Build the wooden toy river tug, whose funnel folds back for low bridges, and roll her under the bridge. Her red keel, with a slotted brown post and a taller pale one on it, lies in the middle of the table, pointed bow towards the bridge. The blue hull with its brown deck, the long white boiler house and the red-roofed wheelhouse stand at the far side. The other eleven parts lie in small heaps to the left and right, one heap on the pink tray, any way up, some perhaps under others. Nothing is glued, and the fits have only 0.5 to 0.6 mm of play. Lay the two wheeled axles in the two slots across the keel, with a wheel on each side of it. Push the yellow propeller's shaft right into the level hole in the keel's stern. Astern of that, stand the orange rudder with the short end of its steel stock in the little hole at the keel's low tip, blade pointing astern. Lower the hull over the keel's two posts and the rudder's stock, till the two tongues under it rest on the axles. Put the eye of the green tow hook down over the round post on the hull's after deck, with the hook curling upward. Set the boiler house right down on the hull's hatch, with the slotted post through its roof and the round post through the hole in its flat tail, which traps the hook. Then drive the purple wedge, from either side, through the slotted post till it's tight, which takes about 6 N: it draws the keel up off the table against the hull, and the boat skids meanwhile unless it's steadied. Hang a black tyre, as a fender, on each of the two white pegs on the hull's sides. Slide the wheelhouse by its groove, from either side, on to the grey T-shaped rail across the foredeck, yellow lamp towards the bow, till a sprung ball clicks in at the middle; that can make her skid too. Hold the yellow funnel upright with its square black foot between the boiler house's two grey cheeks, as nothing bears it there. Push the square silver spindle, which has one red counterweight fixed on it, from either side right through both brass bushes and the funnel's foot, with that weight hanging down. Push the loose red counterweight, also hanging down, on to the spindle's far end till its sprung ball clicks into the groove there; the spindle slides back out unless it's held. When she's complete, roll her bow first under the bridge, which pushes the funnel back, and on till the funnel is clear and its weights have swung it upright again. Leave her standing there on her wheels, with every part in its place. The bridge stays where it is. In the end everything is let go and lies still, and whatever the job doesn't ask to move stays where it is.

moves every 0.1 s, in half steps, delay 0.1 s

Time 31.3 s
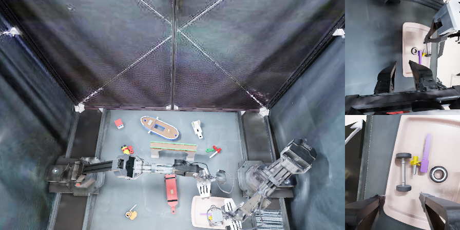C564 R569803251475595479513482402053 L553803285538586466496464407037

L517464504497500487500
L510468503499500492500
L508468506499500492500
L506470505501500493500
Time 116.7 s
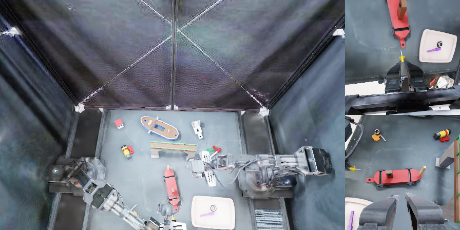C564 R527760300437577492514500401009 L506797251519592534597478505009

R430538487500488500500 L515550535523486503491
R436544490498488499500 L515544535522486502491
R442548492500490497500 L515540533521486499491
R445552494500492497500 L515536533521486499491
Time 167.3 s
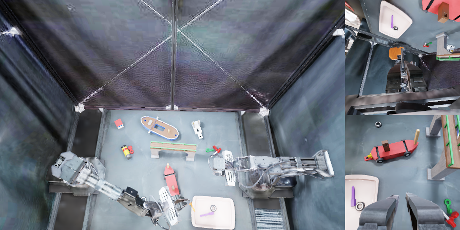C564 R552765304442581500498498400009 L523762270576562519462518591007

L479596472519522505493
L483572473515518504493
L480574476512518507493
L475584483512518510493
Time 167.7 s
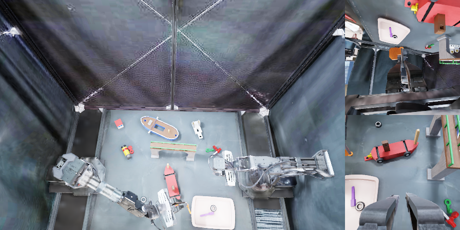C564 R552765304442581500498498400009 L521773268577561518470510595007

L473592486514518511493
L477574487512514510493
L479566485510514510493
L477560484508512509493
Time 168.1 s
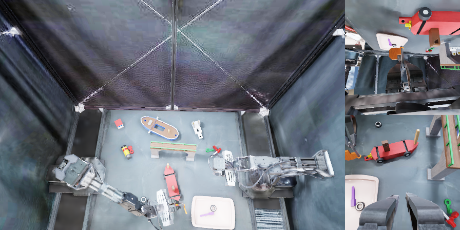C564 R552765304442581500498498400009 L517784268575563517475504597007

L479556485507512508493
L480552486507512508493
L483546486507510508493
L484540487505510507493
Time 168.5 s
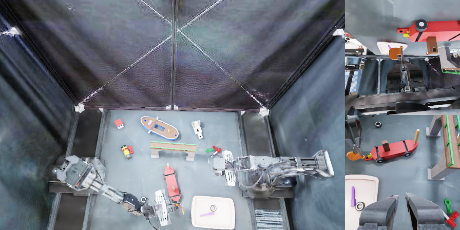C564 R552765304442581500498498400009 L515790268574565516478500598007

L484538487505508507493
L486538486505508507493
L484538487505508507493
L486536486503508505493
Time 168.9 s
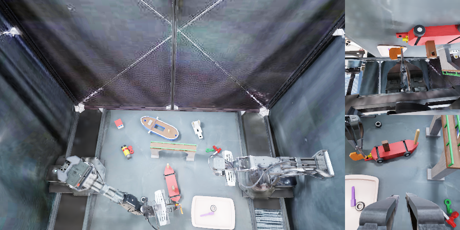C564 R552765304442581500498498400009 L514793269573566516479499598007

L487530484503508505493
L490524484503508505493
L490522484502508504493
L491522485503508503493
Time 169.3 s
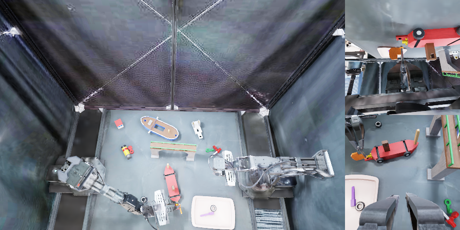C564 R552765304442581500498498400009 L513794269573567516480499598007

L491520485505508504493
L492516488503504503493
L495510493
L500506497
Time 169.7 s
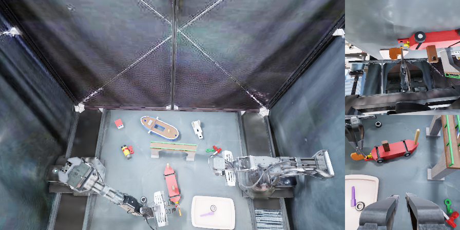C564 R552765304442581500498498400009 L512796267572567515483497598007

L499504502
hold
hold
hold
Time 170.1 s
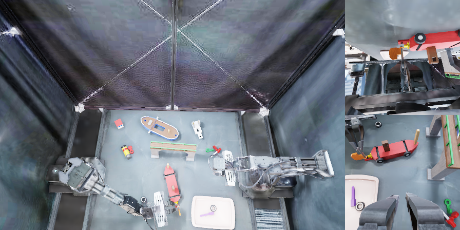C564 R552765304442581500498498400009 L512797267572568515483496598007

hold
L498502499499502502493
L494506498499502504493
L494510501
L497510507
L498506506
L501502506
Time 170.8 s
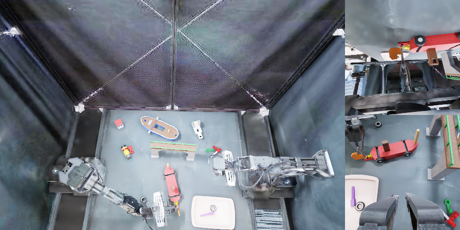C564 R552765304442581500498498400009 L511798266571569514484497599007

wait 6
L499500504
L499500507499500502493
L499502507
L501498506
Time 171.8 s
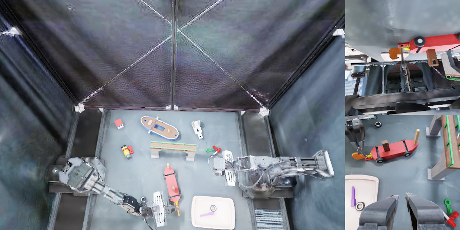C564 R552765304442581500498498400009 L511799267571569513484497599007

hold
hold
L499498502
L499500502
L499502502
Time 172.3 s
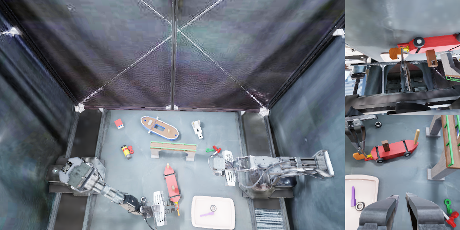C564 R552765304442581500498498400009 L511799267570570513485497599007

L500504500
L502508501
L502512501
L499512502
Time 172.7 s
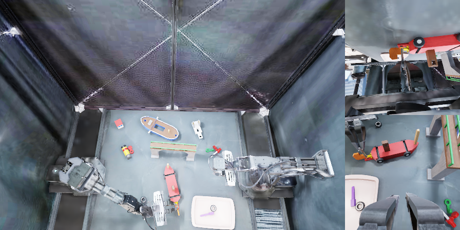C564 R552765304442581500498498400009 L511799267571569513485497599007

L499514502
L499512502
L500510500
L499510502
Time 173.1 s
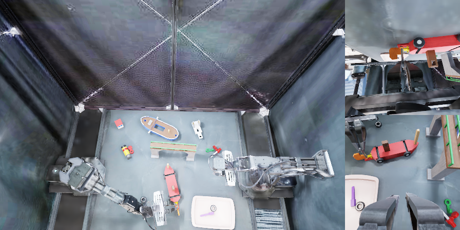C564 R552765304442581500498498400009 L511800267571569513485497599007

L500508500
L500506500
hold
hold
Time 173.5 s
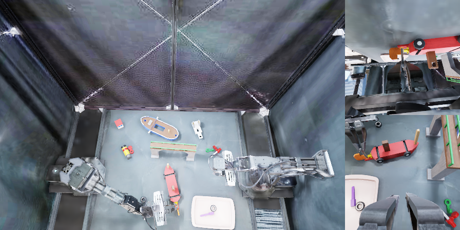C564 R552765304442581500498498400009 L511801267571569513485497599007

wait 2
L500500500500500500515
L501500498500500500515
L500500500500500500511
hold
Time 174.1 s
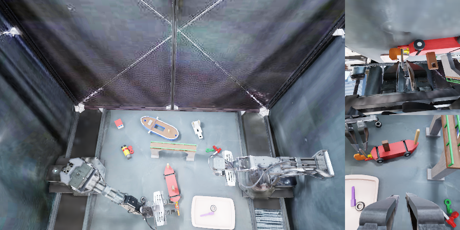C564 R552765304442581500498498400009 L511801267571570513484497599020

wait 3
L496492499
L491488498
L483478496
L475468493
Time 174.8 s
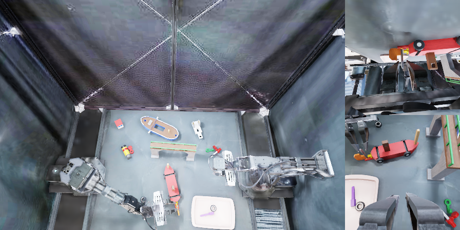C564 R552765304442581500498498400009 L510801268570570514483497599021

L469466490
L464464487
L473476486
L485486490
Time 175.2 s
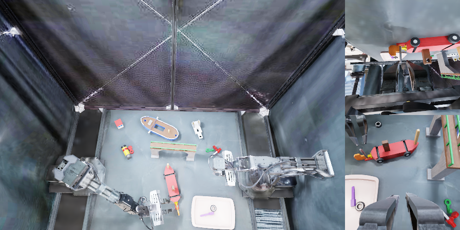C564 R552765304442581500498498400009 L507797268570570514483497598021

L491494492
L492496494
L493494492
L493494492
L495496493
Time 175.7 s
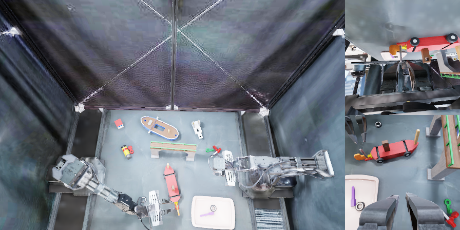C564 R552765304442581500498498400009 L506795267570570514483497599021

L495498493
hold
hold
hold
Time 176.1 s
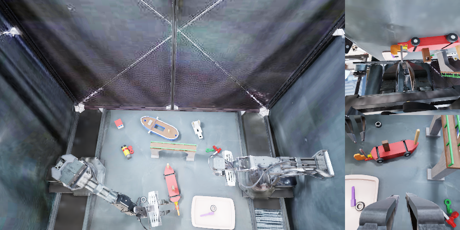C564 R552765304442581500498498400009 L505795267571570513484497599021

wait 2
L511462499493496492500
L523424498486494486500
L531386497479490478500
L537370499477488474500
L534368512477486474528
